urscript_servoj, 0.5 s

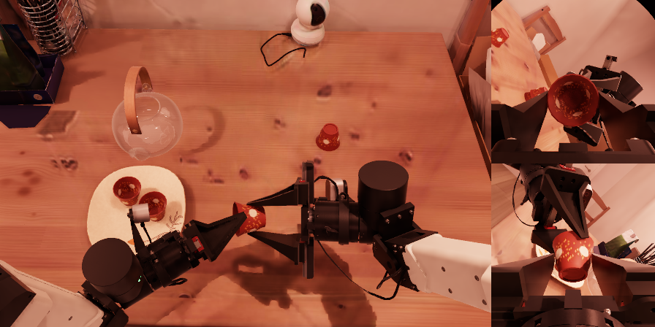R joints 22 97 42 36 -59 117, 308 -19 174, 13 98 -16, 70 2 71, 43. L joints -34 102 25 82 24 -64, 305 12 172, 53 -84 5, -41 -20 89, 51. Camera -12 -10 769, 58 1 -82, 0 -100 -1
servoj([0.3904, 1.6953, 0.7315, 0.6355, -1.0274, 2.0379]) # right
rq_move(130) # right
servoj([-0.5969, 1.7811, 0.4308, 1.4301, 0.4118, -1.1223]) # left
rq_move(106) # left

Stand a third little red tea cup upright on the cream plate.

servoj([0.3896, 1.6975, 0.7218, 0.6644, -1.0312, 2.0515]) # right
rq_move(53) # right
servoj([-0.5907, 1.7799, 0.4315, 1.4276, 0.4177, -1.1230]) # left
rq_move(145) # left
